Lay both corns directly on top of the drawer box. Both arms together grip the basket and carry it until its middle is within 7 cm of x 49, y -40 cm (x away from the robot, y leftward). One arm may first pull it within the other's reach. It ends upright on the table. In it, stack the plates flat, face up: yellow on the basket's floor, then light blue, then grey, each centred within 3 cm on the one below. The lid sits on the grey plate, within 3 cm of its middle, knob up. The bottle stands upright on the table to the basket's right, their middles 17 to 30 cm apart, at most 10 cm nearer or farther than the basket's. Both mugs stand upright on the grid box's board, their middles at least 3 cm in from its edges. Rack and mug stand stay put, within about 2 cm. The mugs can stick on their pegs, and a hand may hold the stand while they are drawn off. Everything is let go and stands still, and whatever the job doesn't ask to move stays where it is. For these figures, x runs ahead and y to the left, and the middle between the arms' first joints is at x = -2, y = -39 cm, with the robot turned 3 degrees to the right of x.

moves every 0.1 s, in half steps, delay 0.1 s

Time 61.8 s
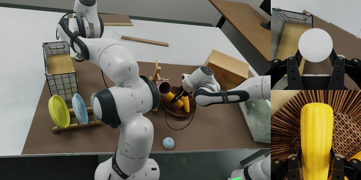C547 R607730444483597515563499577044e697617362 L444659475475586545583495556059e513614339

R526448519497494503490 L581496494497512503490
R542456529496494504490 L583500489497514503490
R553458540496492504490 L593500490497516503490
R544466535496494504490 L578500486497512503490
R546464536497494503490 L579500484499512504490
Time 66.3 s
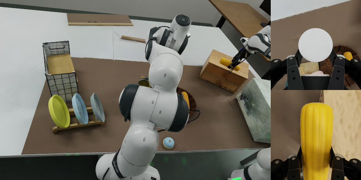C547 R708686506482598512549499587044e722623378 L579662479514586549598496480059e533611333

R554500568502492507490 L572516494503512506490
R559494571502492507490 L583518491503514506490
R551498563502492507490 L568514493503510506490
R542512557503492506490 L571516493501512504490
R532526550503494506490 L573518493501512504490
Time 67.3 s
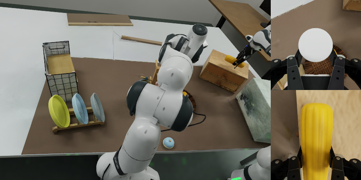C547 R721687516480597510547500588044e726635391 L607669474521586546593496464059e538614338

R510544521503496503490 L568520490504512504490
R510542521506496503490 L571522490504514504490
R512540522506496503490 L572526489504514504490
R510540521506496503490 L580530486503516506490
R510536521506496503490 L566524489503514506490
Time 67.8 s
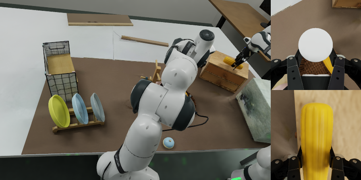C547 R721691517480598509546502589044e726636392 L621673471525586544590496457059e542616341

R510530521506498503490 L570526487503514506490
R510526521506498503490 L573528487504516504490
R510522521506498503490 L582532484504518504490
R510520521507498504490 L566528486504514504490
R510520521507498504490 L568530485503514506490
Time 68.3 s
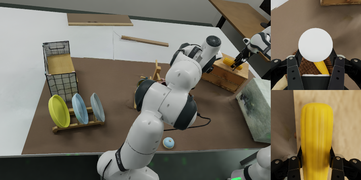C547 R721693517480598509546502589044e727636392 L635678467529586541586496449059e546619344

R509520517506498503490 L570532485504516507490
R503514511 L580536480506518506490
R496506507 L568530485504514504490
R492498503501498504522 L569534483504514504490
R492494500500498503522 L569534483504516504490
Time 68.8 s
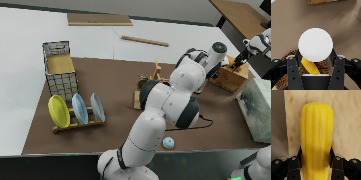C547 R723696519480597511545500589044e727637392 L647684463532587539581496442059e550622347

R494496500500500503522 L570534482506516506490
R497496500500500500515 L566532483506516506490
L558528486504514504490
L548524488504512504490
L538518492504510504490
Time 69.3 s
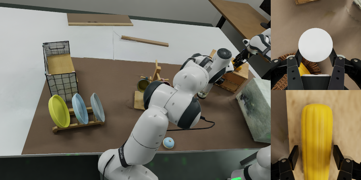C547 R722696519478597511545500589066e728637392 L659690459534587536577496436059e554626350

L531516494506508506490
L528512494506508506490
L525510494506506506490
L524510492504506504490
L524510492504506504490
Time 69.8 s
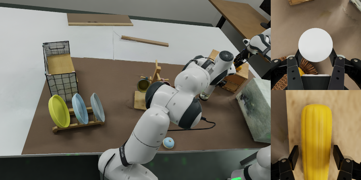C547 R722695519478597511545499589066e728637392 L663692458535587535575497433059e556628352

L523512494504506504490
L518510495504506504490
L513506496504504504490
L508504497504504504490
L507502498506504506490
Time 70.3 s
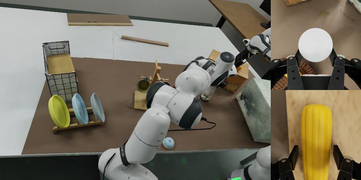C547 R722695519478597511545499589066e728637392 L665694458536587535574496432059e557629352

L507502496506504506490
L507502496504504504490
L507504496
L503502500
hold
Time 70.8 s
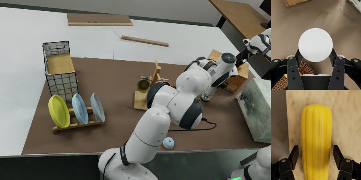C547 R722695519478597511545499589066e727637392 L667694457535587535572499431059e558629352

L497500503
L497500503
hold
hold
hold
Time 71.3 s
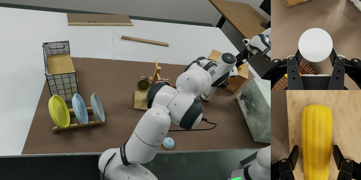C547 R722695519478597511545500589066e727637392 L666694457535587536572499431059e558629352

hold
L499518501
L497534503
L497536503
L496540501
L494538497501500501490
L493532496
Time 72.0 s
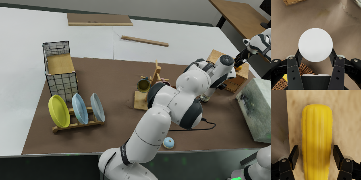C547 R722695519479597511545500589066e727637392 L667699459535587536572499431059e559631354

L494528494
L493522493
L493520493
L493520493
L493522493
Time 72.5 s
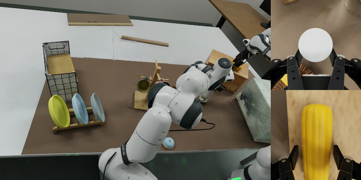C547 R722695519479597511545500589066e727637392 L667703459535587536572500431059e559632354

L493520493
L493514493
L493512493
L493512493499498501526
L493512493499498501526
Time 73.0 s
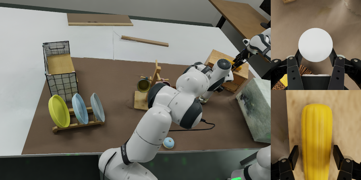C547 R722695519479597511545500589066e727637392 L667704459535586536572500430059e559632354

L493512493499498501526
L493510493499496501522
L494506494499496501510
L496500496
L497496497
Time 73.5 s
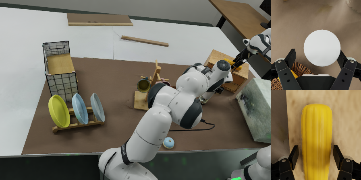C547 R722695519479597511545500589066e727637392 L666706458534587536572500431085e559632354

L497494497
L497494497
L497496497
L497498497
L497500497
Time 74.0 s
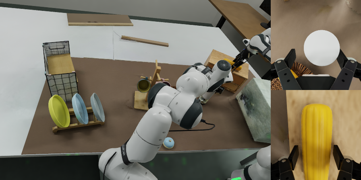C547 R722695519479597511545500589066e727637392 L666706458534586537573500432085e559631354

L497502497
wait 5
R506478497 L491478492
R510458496 L483458483
R508432491501502501500 L467434471499502501500
R505418489 L453418460
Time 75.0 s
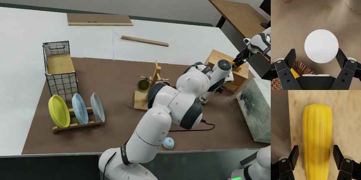C547 R722692519479597511545500589066e727637392 L665703457534586537573501432085e558630353

R483434486503508503500 L430432455493510504460
R460454487504512501500 L416450452489518506460
R440476484506514503500 L409470454486526509460
R420492482506516503500 L407482452486530509464
R411500480507518504500 L413484449485532510478
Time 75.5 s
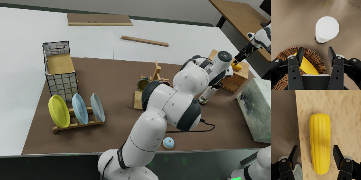C547 R716681518480597514551498586066e725633389 L650691452530590532568503427045e550620344

R406504476509520503500 L417482445485534510490
R429504476507516504500 L441484452489528506500
R430506469509516503500 L445478450489528506500
R431506464510518504500 L444476446489530506500
R423508462510520504500 L437472442487532507500
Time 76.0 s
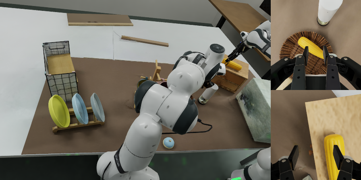C547 R702681516480596519558496581066e720627384 L636689445526594523558503419034e543615338

R439508463509516503500 L451474453490526504500
R437510456509518503500 L448472453490528504500
R437512453510520501500 L447472449487530504500
R431514447511522503500 L438470446486532506500
R445512453510516501500 L453474457489528503500
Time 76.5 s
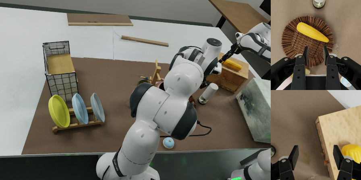C547 R688681512481595525567494574066e716621376 L623684437521597513547502412034e539612331

R447514446508516500500 L453472457490528502500
R449516440510518501500 L450472454489530503500
R442518436511522500500 L441470449487534504500
R455516443510518501500 L455474460490528502500
R454516439510516501500 L453472460490528502500
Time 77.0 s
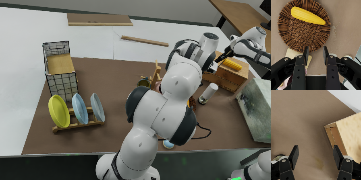C547 R676683505483594531575492566066e713616367 L611680429514599504534499406034e536610325

R452516437510518501500 L448474456489530503500
R448518433511520500500 L441472452487534504500
R457516441510516501500 L455476463489528500500
R455518437510516501500 L453474463490530502500
R456520436511518503500 L448474461490532502500
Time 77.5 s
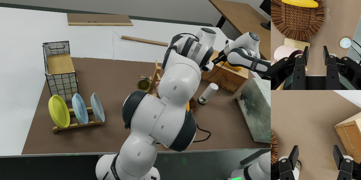C547 R664685496486592536581490558066e711613359 L598675421507600497522495403034e534608320

R451522433513520501500 L438474457487534504500
R459520441510516501500 L450478468490530502500
R458522437510516501500 L444478471492530503500
R459524436511518503500 L439480471492532506500
R455530432511520503500 L427480469489536509500
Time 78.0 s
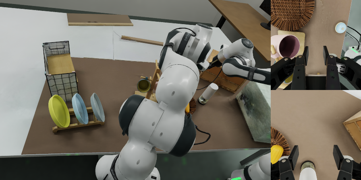C547 R654688487490591541587488548066e709611353 L586671414501599489510489401034e532607315

R465526441511516503500 L444484477492532506500
R466530437510516504500 L440484478492532506500
R468534436511518503500 L435486479492534509500
R463538429513520504500 L423486476490538510500
R468532438510514504500 L439488483490532507500
